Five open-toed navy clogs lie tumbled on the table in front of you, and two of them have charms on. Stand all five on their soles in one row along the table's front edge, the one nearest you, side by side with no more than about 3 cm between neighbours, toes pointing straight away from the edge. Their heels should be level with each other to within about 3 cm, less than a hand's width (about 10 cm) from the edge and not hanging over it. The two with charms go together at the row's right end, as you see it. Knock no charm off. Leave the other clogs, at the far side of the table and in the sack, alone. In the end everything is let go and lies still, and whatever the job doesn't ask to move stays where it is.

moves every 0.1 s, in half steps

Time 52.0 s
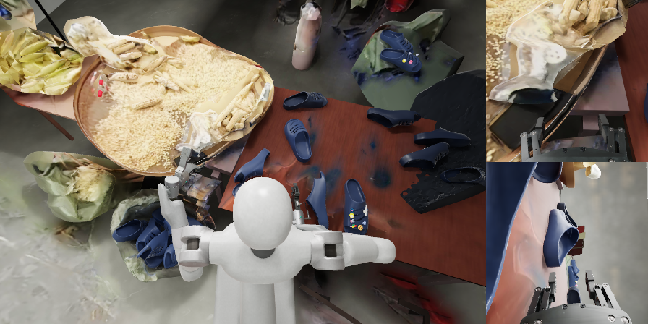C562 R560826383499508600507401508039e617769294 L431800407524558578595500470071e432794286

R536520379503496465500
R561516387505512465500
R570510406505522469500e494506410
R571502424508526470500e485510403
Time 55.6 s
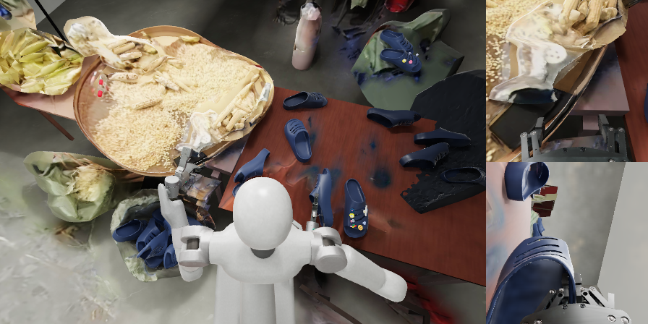C562 R584811366524493597481402498007e618765265 L431800407524558578595500470071e432794286

R534472509513502546493
R535472507514502548493e494484460
R537474504514502550493e491484457
R541478502512504551493
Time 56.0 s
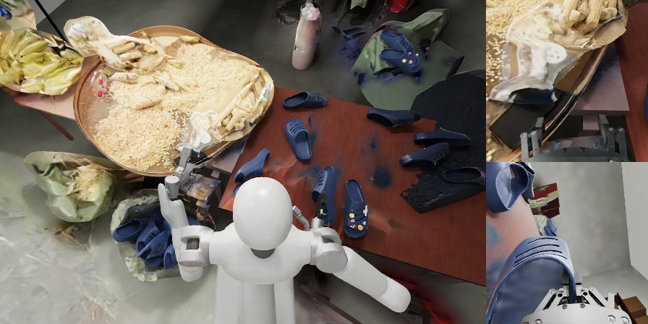C562 R591806367527493596517402488007e618761259 L431800407524558578595500470071e432794286

R541482502512506551494
R539484502512504551493
R536490500510504551493e490486465
R538494500510504551493e486486460
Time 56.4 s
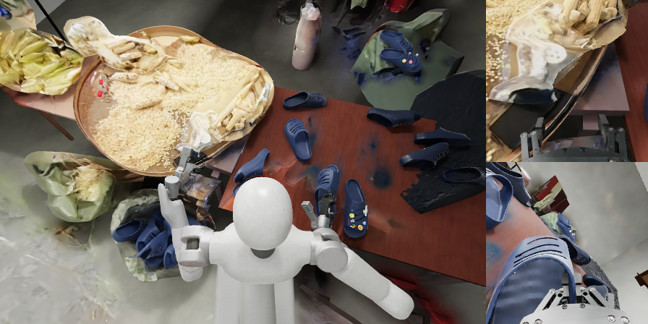C562 R600804368532498595556420479007e618757254 L431800407524558578595500470071e432794286

R542504495508506553494
R538508496506504552494
R536516494504504552494
R536520494504504552494e499482482
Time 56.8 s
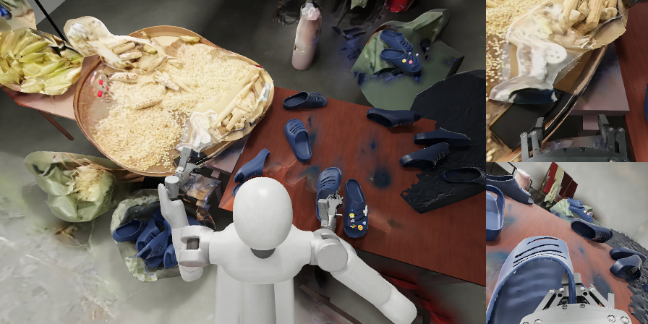C562 R607807367535508593582449474007e617754250 L431800407524558578595500470071e432794286

R535530492506502550494e496488485
R537540490505504548494
R529552491502502538493
R521556495502502528494
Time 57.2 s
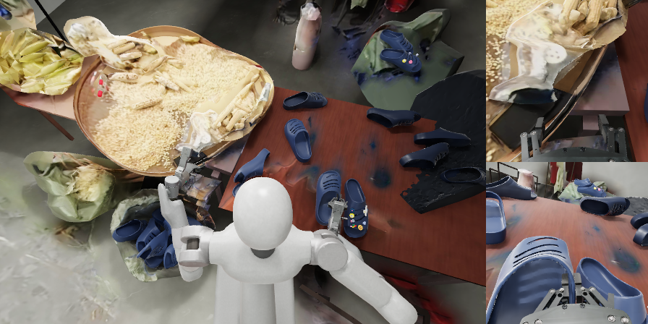C562 R614816365533516593593477471007e616753248 L431800407524558578595500470071e432794286

R512550498500502514494
R502544500499500506494
R498534502
R498530502
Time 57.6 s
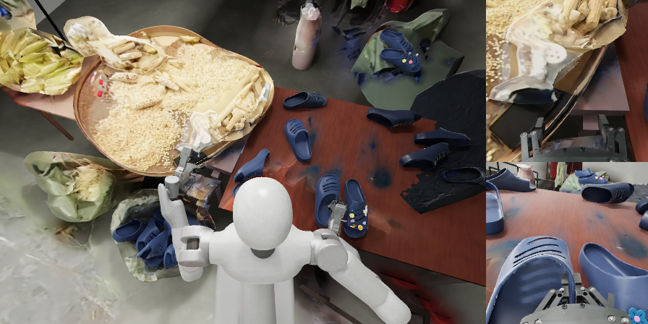C562 R615824365532518593594482471007e614757249 L431800407524558578595500470071e432794286

R498522502
R496518503
R496514503
R496512503
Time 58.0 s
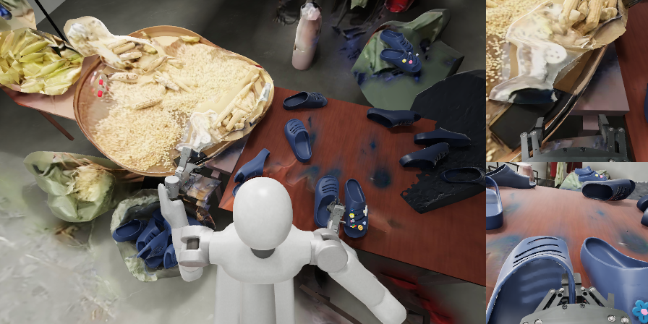C562 R615829365532518593594482471007e613760249 L431800407524558578595500470071e432794286

R498506502502498502531
R498502502500498502532
R498500502500500500525
R498500502500500500507e493504497
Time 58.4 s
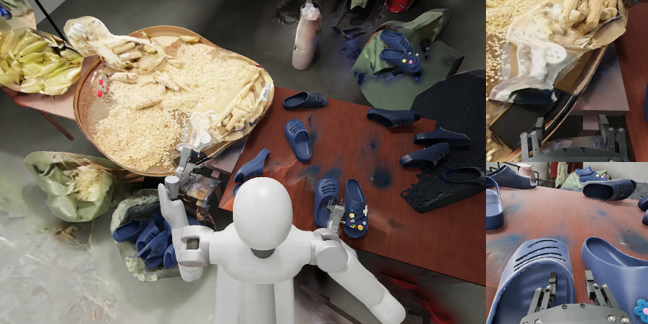C562 R615829365532518593594482471037e612761249 L431800407524558578595500470071e432794286

hold
hold
hold
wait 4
R492494475
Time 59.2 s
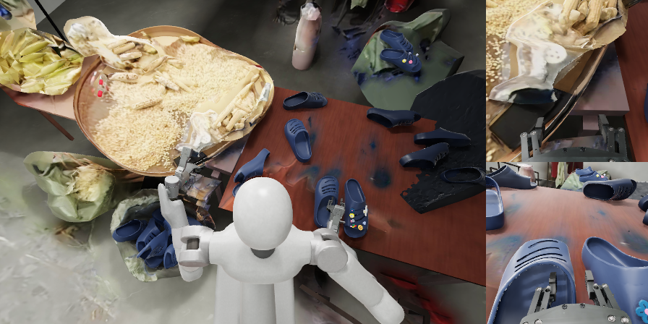C562 R614829365532518593594483471037e612760248 L431800407524558578595500470071e432794286

R484490450
R464482437500490498500
R450474439501480494500
R436474478502466490500
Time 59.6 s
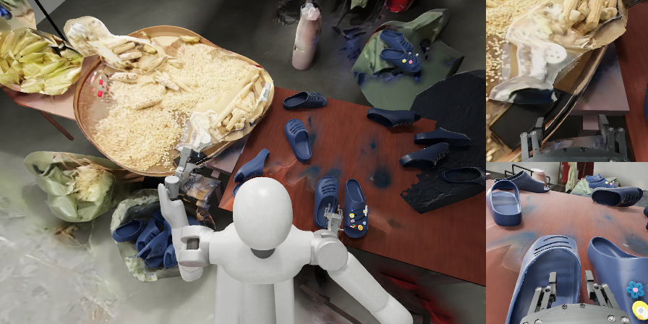C562 R608825355525516595596480478037e613754244 L431800407524558578595500470071e432794286

R426480516502456488500
R420480543504452487500
R419482551504452487500
R422482559506452485500
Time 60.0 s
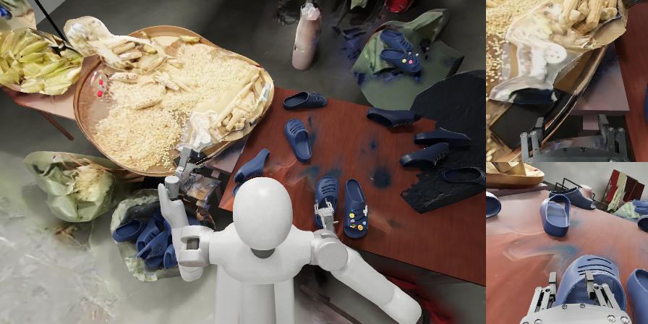C562 R589821362490513599594470514037e619751251 L431800407524558578595500470071e432794286

R424484560505452483500e522510547
R426486560505452483500e518512550
R428486560505454483500
R426486560505454483500
